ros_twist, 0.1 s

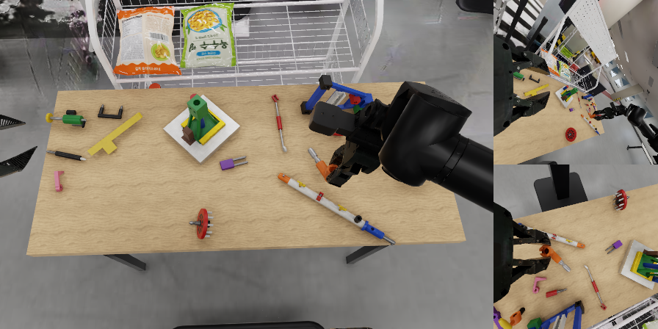R 455 -193 67, 3 22 -97, 95 -30 -4, 27. L 475 400 242, 55 -74 -38, -81 -37 -46, 44. Camera 157 10 846, 38 -2 -92, -3 -100 0

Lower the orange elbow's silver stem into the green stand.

right_twist: {linear: {x: 0.010, y: -0.002, z: 0.014}, angular: {x: 0.01, y: 0.00, z: -0.04}}
right_gripper: {position: 0.000}
left_twist: {linear: {x: 0.000, y: 0.000, z: 0.000}, angular: {x: 0.00, y: 0.00, z: 0.00}}
left_gripper: {position: 0.044}
